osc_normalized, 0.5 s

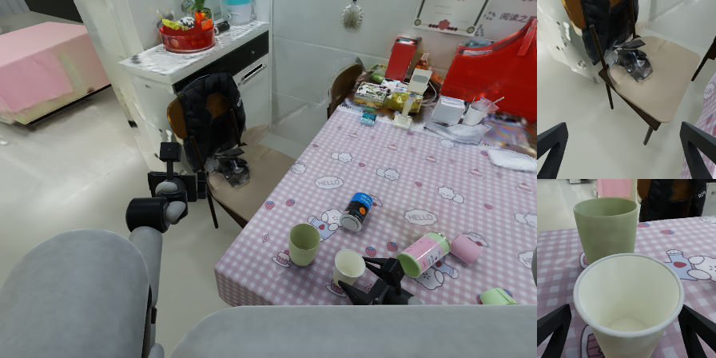R 355 -148 66, 68 70 -21, 72 -70 0, 85. L 557 280 194, 87 1 -50, 0 -100 -1, 89. Base. Camera 62 58 698, 70 0 -72, 0 -100 0

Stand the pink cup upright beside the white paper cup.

[-0.048, -0.439, 0.309, -0.249, 0.284, -0.046, -0.92, 0.000, 0.000, 0.000, 0.000, 0.000, 0.000, -0.98, 0.000, 0.000, 0.000]
